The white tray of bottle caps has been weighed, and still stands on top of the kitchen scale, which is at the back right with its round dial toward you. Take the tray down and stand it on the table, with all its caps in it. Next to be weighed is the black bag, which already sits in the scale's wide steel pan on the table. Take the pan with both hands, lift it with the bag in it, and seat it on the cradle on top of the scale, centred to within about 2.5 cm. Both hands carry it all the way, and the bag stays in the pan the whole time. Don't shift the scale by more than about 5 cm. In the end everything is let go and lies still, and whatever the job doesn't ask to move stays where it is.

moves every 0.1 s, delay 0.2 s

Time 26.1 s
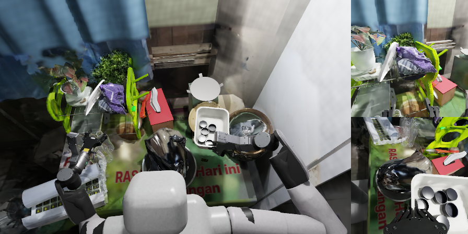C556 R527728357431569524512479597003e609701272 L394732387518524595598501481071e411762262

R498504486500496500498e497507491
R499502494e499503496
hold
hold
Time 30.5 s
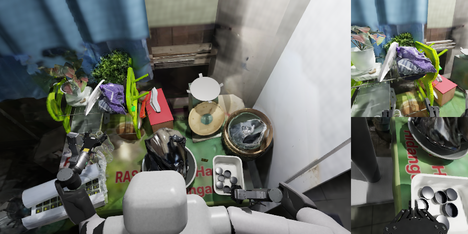C556 R555797324431570520507479597003e608689262 L394732387518524595598501481071e411762262

R501505497
R501504499
R501504500500501500498
R501504500
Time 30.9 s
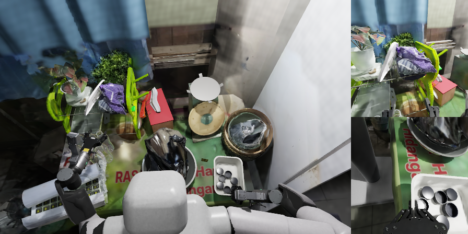C556 R556799324432570521509479597003e609688264 L394732387518524595598501481071e411762262

R501504499
R501503499499501500498
R501503499
R501504499
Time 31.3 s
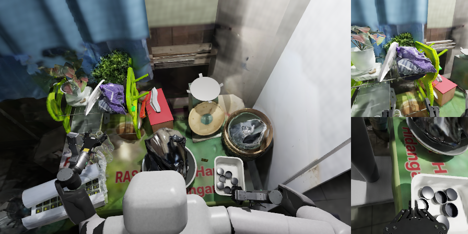C556 R556800324432570522510479597003e609688265 L394732387518524595598501481071e411762262

R501504499e501497508
R501504499500501500498e501497507
R501504498
R501504498
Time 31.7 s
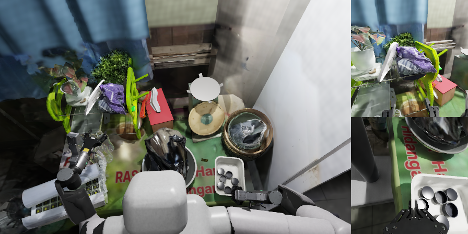C556 R557801324432570523511479597003e609688267 L394732387518524595598501481071e411762262

R500502499
hold
hold
hold
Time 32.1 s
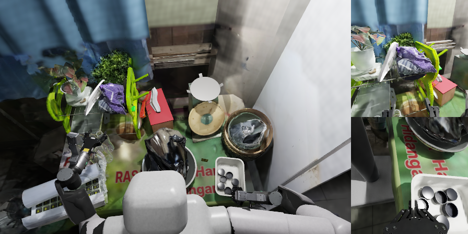C556 R557802324432570523512479597003e609688268 L394732387518524595598501481071e411762262

R499501500500500500528
R500501500500500500528
R500501499500500500521
R500500499500500500505
hold
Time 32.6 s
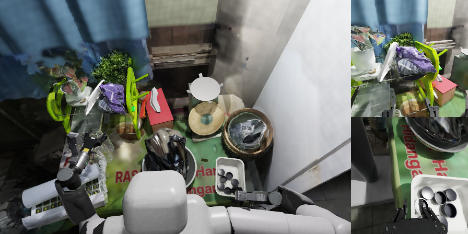C556 R557802324432570523512479597029e609688268 L394732387518524595598501481071e411762262

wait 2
R497495501
R493490501
R492487503
R492487503
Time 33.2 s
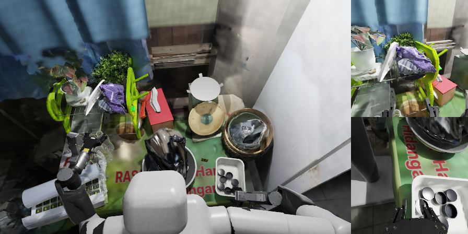C556 R555800323432570523512480597030e609687266 L394732387518524595598501481071e411762262

R492487504
R492487503
R492487503
R492487503
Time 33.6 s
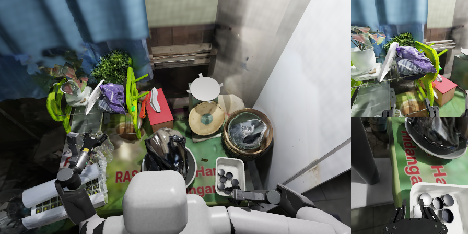C556 R552795324432570523512480597030e608685262 L394732387518524595598501481071e411762262

R491487503
R492487503
R492487503
R492488503e498491498
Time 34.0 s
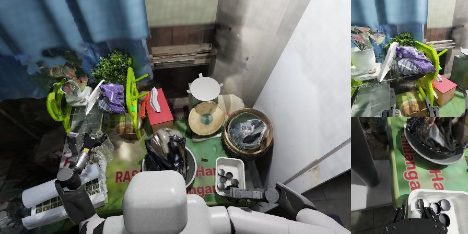C556 R549791324432570523512480597030e607684259 L394732387518524595598501481071e411762262

R495492502e499493501
R499498499
hold
hold
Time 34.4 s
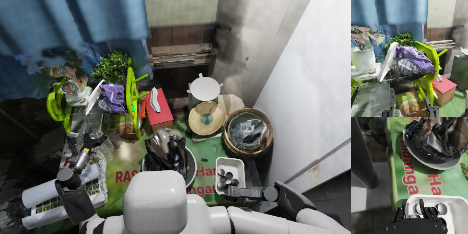C556 R547787325432570523512479597030e607682258 L394732387518524595598501481071e411762262

hold
R499499503500501500500e500500500
R495496508500503502500e501500504
R488491515501505506500e502500508
R483487521501507509500e504500513
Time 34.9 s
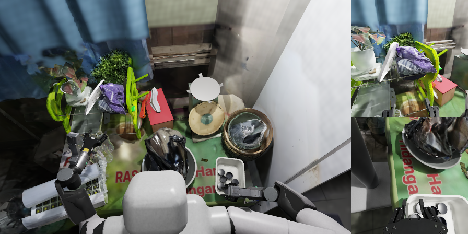C556 R547787326432569524513479597030e607682259 L394732387518524595598501481071e411762262

R479484526500509511500e504501517
R476483530499512512500e505502519
R474483532498514514500e505504521
R474483533497515516500e505507524
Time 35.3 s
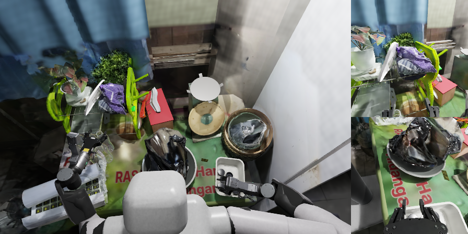C556 R538780338427558536533483593030e608682265 L394732387518524595598501481071e411762262

R476485535495517517500e504509525
R477489534493518517500e504512524
R480494531491519517500e503515523
R483500528489520517500e502517522
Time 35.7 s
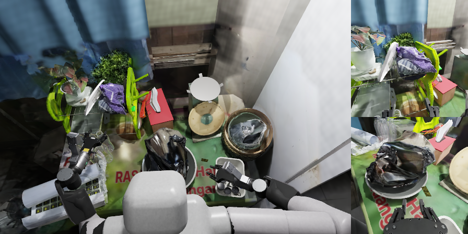C556 R529773353427543553559501581030e609686274 L394732387518524595598501481071e411762262

R486506524486521516500e501518521
R487512518484520515500e500520518
R488517511484519515500e499521516
R490521506483518513500e498521513
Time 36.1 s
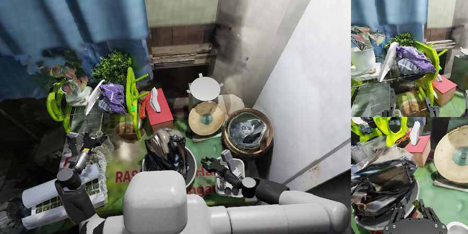C556 R525775365437540567578531555030e609693282 L394732387518524595598501481071e411762262

R490523501483516512500e498520510
R490522497484514510500e498520507
R491523492485512508500e498517504
R492520490487509507500e498514503
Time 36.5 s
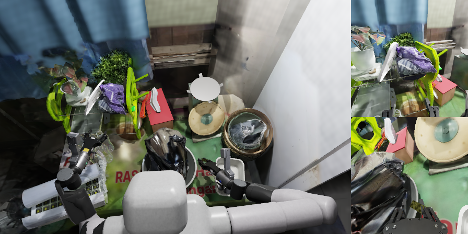C556 R523784367448548571581554523030e609700286 L394732387518524595598501481071e411762262

R493514492490507505500e498510502
R495508496495504503500e499506501
R496502498e499503500
hold
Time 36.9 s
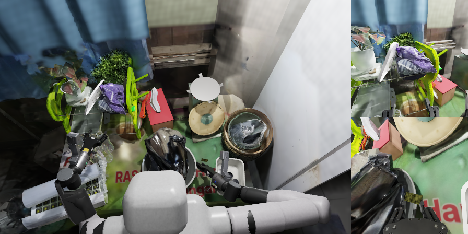C556 R521790364452555569579561506030e608704287 L394732387518524595598501481071e411762262

hold
hold
hold
L502500500e499500499
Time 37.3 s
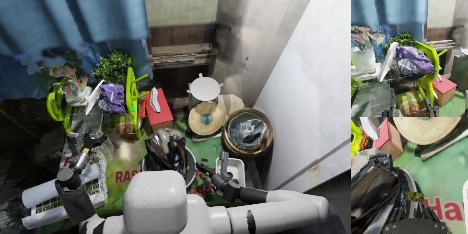C556 R521790364452555569579561506030e608705288 L394732387518524595598501481071e410761261

L509502501500502500500e496498495
L518504501501504499500e491497490
L526508501501506498500e488494485
L532514500499507496500e484492481
L537519498498506494500e482490479
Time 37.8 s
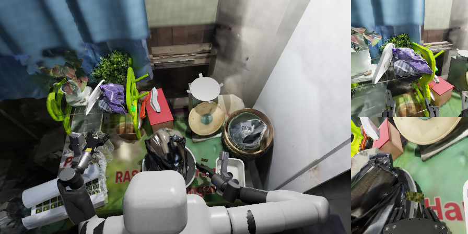C556 R520790364452555569579561506030e608705288 L401733387523522595597500476071e408760258

L540526494496506491500e480487476
L542533489494506488500e479484475
L539541485490503487500e478482475
L536549479486501486500e478480477
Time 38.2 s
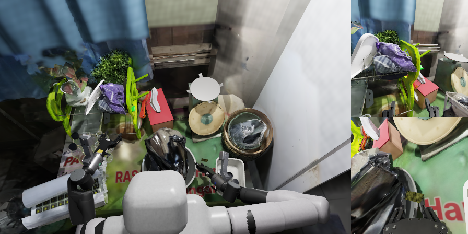C556 R520790364452555569579561506030e608705288 L414739387532520592594487470071e401756250

L534554474484500485500e478479478
L529559469481498486500e479478481
L524563464478497487500e481479484
L519561461477496489500e483480487
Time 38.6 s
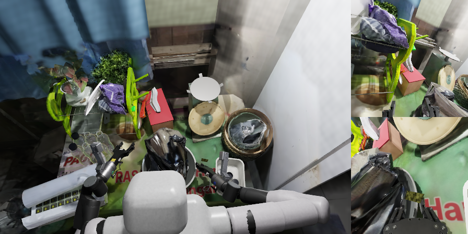C556 R520790364452555569579561506030e608705288 L429761378538531587587457478071e392747240

L515556460478495491500e485482489
L512547462482496494500e488484492
L509536469486497496500e491488494
L505522480491498498500e494493497
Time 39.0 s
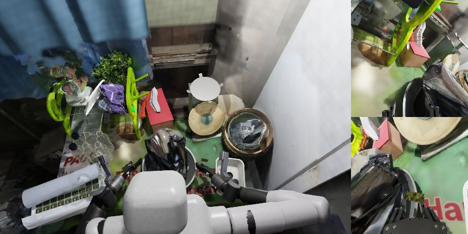C556 R520790364452555569579561506030e608705288 L435782365538548579581441497071e387741236

L502509492496500499500e497497499
L500502498
hold
hold
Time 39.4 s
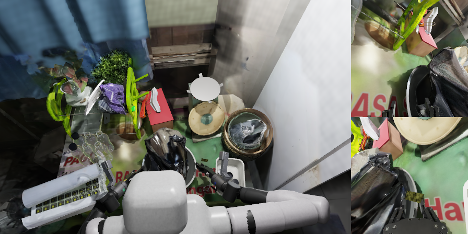C556 R520790364452555569579561506030e608705288 L438789358538555575579438505071e385738234

hold
hold
R498504502 L504504502500500500460
R496509504 L507508504500500500460
R494510505 L509509506500500500473
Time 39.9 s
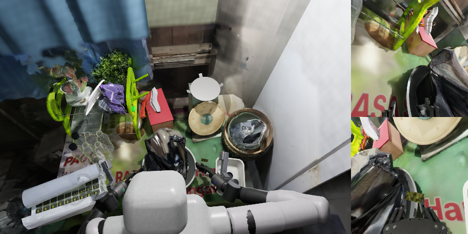C556 R520791364452555569579562506030e607706288 L438790359538555574579439505057e385739235

R495510504 L508509507501499500493
R495509504 L508507506
R496508503 L507507505
R496506502 L505505505
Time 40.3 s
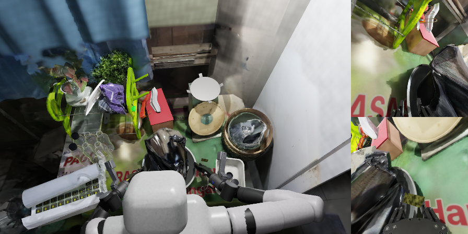C556 R518794366452555569579562506030e606710289 L440794360538555575579439505031e387742237

R496506502 L505505504
R496507502 L505504503
R496507502 L505504503
R497506501 L505504503
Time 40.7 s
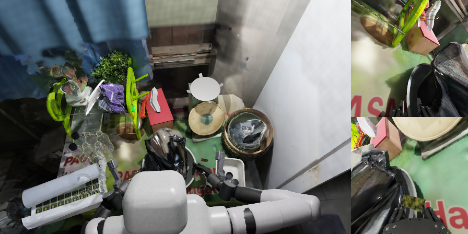C556 R516797367452555569579562506030e605713291 L443797362538555575579439505031e389744239

R497505501 L504504503
R497505501 L504503503
R497505501 L503503503
R498504500 L503502502
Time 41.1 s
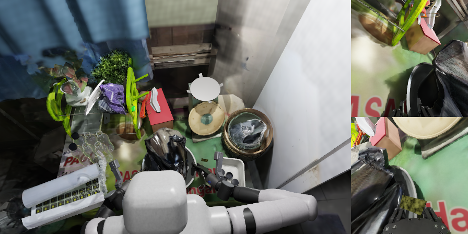C556 R515799368452555569579562506030e604716291 L444799363538555575579439505031e390746240

R498504500 L503502502
R499504500 L503502502
R499503501 L503502502
R499503501 L503501502
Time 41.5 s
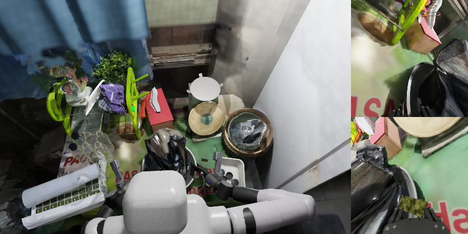C556 R514800368452555569579562506030e604717292 L445800363538555575579439505031e391746240

R498503500 L503501502
R498503500 L503502501
R498503500 L503502501
R499503500 L503502501
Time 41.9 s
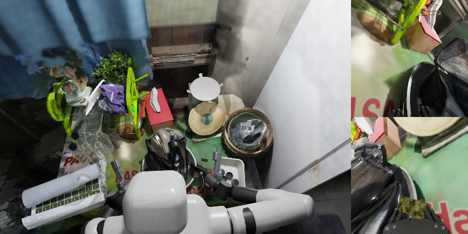C556 R514801368452555569578562506030e603718292 L445801364538555575579439505031e391747241

R499503500 L503501502
R499503501 L503501502
R498503501 L503502502
R499503500 L502501501
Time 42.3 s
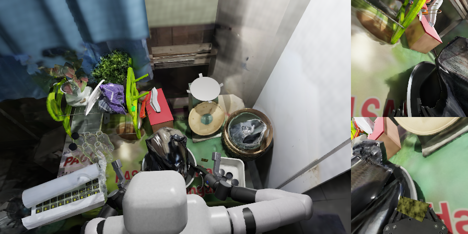C556 R513802368452555569579562506030e603719293 L446802364538555575579439505031e392748241

R499502499
hold
hold
hold
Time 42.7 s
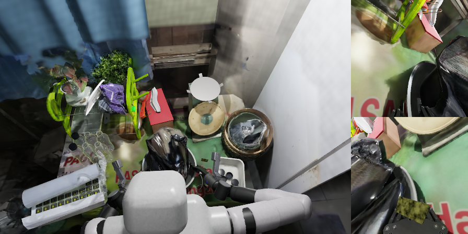C556 R513803369452555569579562506030e602720293 L446802364538555575579439505031e392748242

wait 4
R500500500500500500470 L501500501500500500469
R500500501500500500470 L501500501500500500469
R500499500500500500483 L501500500500500500483
R498498500500499501489 L502497500500501499487
R498498500500499500489 L502497500500501499487
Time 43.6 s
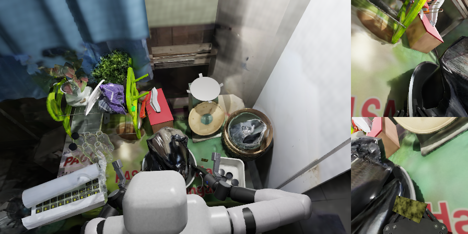C556 R513803368453555569579561505012e602720293 L446803364537555575579439506014e392748242

R498498501500500500489 L502498501500501499487
R500493502 L504492501
R501488502 L505486502
R502484503 L506482503
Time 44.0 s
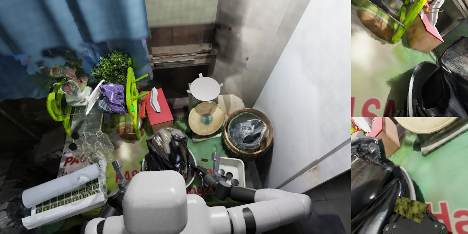C556 R513803368453556568579561505012e603719293 L446802364537556574579439506014e392748242

R502483503 L506483503
R502483503 L506483503
R502484503 L506482503
R502484503 L505482503
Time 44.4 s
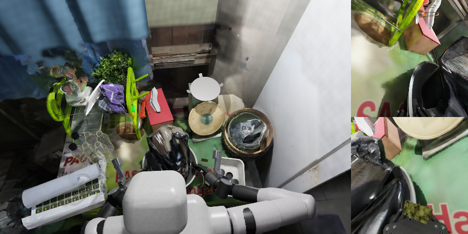C556 R515797369453556568579561505012e604715292 L447796365537556574579439506014e392748242

R502485503 L505484502
R501491502 L504490501
R500496501 L503495501
L503498500
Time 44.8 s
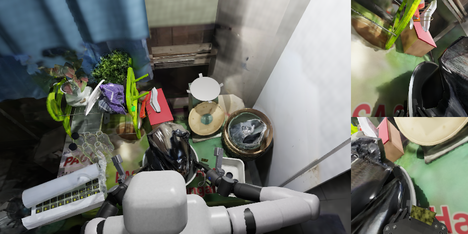C556 R515792370453555568579561505012e605712291 L448792366537555574579439506014e392749243

L503498500
L503498500
L503498500
L503498500
L502498500
L502498500
L502498500
L502498500
L502499499
L502499499
L502499499
R500495503 L504494502
R502490505 L505489505
R503486507 L506485508
R503486507 L506485508
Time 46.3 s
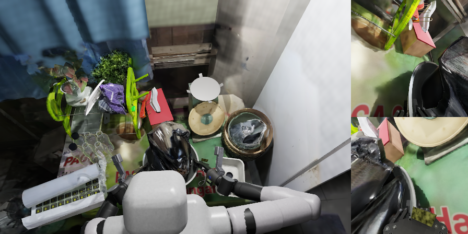C556 R516790371453556568579561505012e606711291 L449790367537556574579439506014e393750244

R503486508 L506485508
R503486507 L506485508502500499490
R503486507 L506485508
R502487506 L506486508
